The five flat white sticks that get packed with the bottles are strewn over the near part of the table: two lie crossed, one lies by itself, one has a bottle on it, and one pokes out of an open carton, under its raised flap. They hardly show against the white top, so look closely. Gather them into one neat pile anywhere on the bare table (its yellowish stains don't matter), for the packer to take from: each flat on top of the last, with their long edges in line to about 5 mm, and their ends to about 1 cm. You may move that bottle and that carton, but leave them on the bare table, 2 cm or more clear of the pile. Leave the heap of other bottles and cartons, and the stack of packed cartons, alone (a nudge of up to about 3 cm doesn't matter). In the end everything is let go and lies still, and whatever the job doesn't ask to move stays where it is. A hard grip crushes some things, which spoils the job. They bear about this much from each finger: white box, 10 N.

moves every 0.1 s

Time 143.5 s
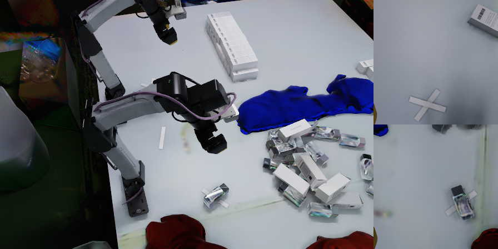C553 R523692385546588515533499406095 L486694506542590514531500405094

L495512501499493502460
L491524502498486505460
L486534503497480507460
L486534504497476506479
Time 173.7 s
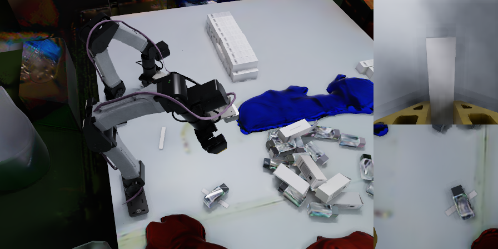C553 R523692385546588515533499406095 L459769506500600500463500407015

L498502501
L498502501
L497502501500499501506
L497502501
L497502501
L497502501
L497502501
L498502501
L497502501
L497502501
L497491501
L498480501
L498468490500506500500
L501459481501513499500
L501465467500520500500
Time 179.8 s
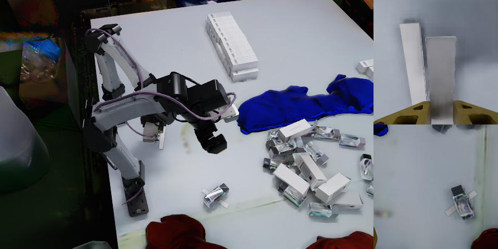C553 R523692385546588515533499406095 L470759434500600500400500508015

L512509498
L513509499
L512508499
L513508499
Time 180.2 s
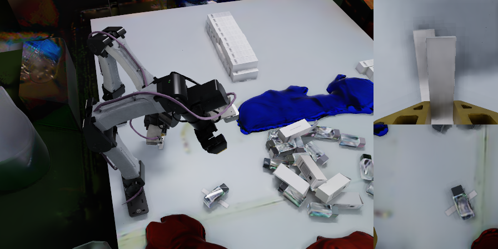C553 R523692385546588515533499406095 L473762433500600500400500509015

L511508500
L508505500
L505506501
L503508501
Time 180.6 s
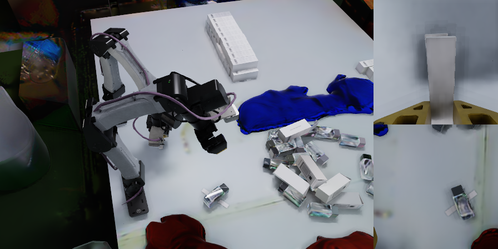C553 R523692385546588515533499406095 L475763432500600500400500509015

L502509502
L501509503
L500509504
L498508505
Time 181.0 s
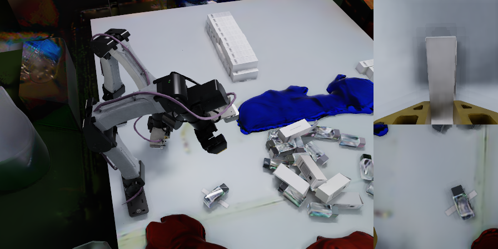C553 R523692385546588515533499406095 L476764431502600499400502509015

L497508506
L496507507
L496507507502498502500
L495507507502498502500
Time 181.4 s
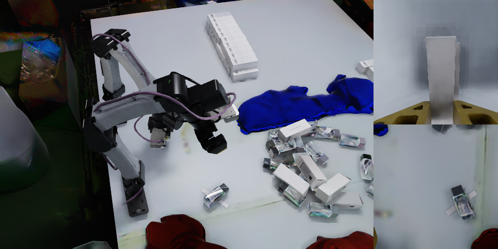C553 R523692385546588515533499406095 L477764431502600498400502509015

L495507507502498502500
L496506507502498502500
L498504505
L500501502
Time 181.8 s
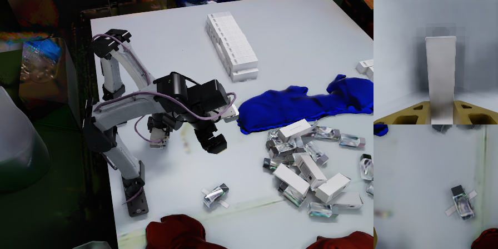C553 R523692385546588515533499406095 L476766433500600500400500508015

L500500501
hold
hold
L500500500500500500514
L500500501500500500514
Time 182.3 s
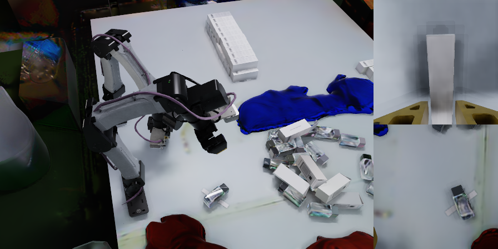C553 R523692385546588515533499406095 L476766433500600500400500508023

L500500501500500500509
hold
hold
hold
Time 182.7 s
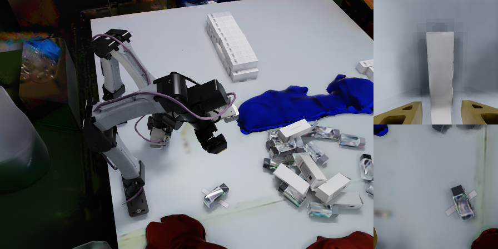C553 R523692385546588515533499406095 L475766433500600500400500508028

R502512496499498503476 L500490500
R503524493498497506476 L500480500
R505538489497495510487 L501469510499498500523
R507544489496493511500 L505460519498496499523
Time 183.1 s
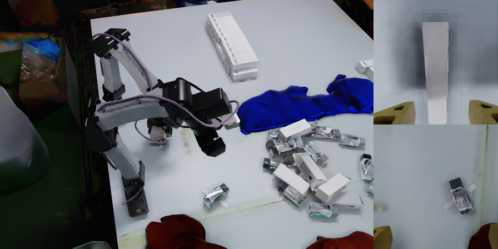C553 R523699382539591513534499406071 L475763435499600501400499505044

R509540491497492510500 L506459523497495498512
R509540491497492509500 L502464522497493500500
R509540490497491508500 L499470518496490501500
R508540490497492508500 L498473515496489501500
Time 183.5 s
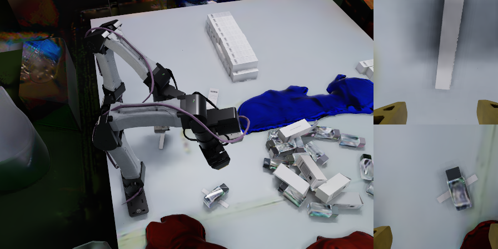C553 R525713379527596511539500408071 L477754443500600499400500494050

R508541490496492509500 L499472514494487500500
R508542489496491509500 L500471513494485499500
R507541488495492509500 L501472512493484499500
R506542486494492510500 L501472513493484499500
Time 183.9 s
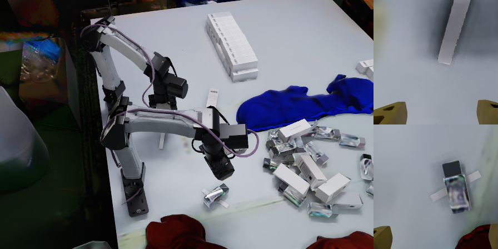C553 R527725376517598510545501411071 L478748449501600495402500478050

R506543485493492510500 L501471513493483499500
R505542485493493510500 L501472513494484498500
R504543484493493510500 L501471512494484498500
R504544484493493510500 L501471513493484497500
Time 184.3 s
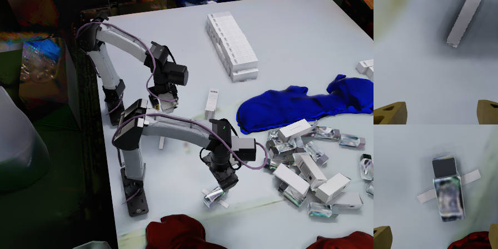C553 R530738373506600505551501414071 L479742455504600492408500461050

R503542484493493510500 L501472513493484497500
R501529488495495508500 L502469516493482496500
R499516492497496505500 L503467518493479496500
R496505495498497503500 L503464521493477495500
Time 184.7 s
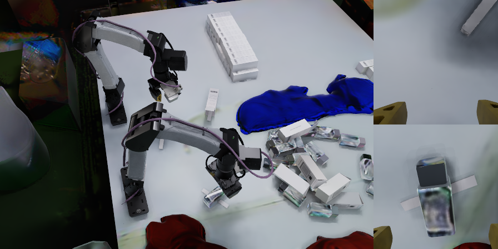C553 R532746370502600501555500416071 L480736463509599489418501442050

R495503496499498503500 L503464522493476495500
R494503497499499503500 L502464523493476495500
R494503497499499503500 L502464523493476494500
R494503497 L502464522493477494500
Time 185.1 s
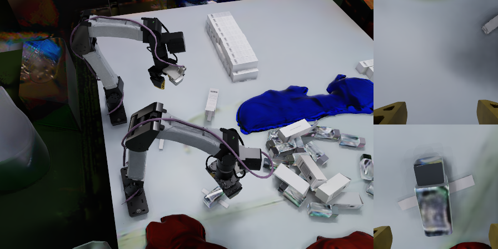C553 R532746369502600500555499417071 L481727473516598488437501422050

R494503498 L502464522494477493500
R495503499 L502464522494477492500
R495503500 L503464522495476492500
R497502501 L503464522495476492500
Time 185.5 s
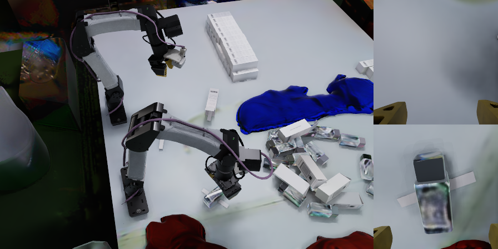C553 R531747369500600500556500417071 L482720481522597490457500410050

R498501501 L504463522496476491500
L504465523496476491500
L504466523497476491500
L504466524497476492500
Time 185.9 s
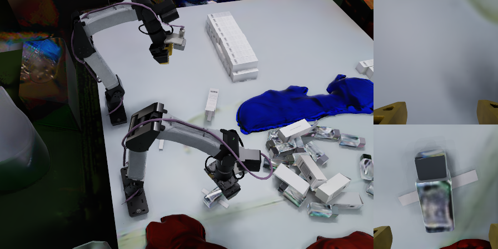C553 R531747369499600500556500417071 L483709491533594496485501401050

L505466525498476492500
L506469524498477492500
L505473521499479493500
L503477518500482494500
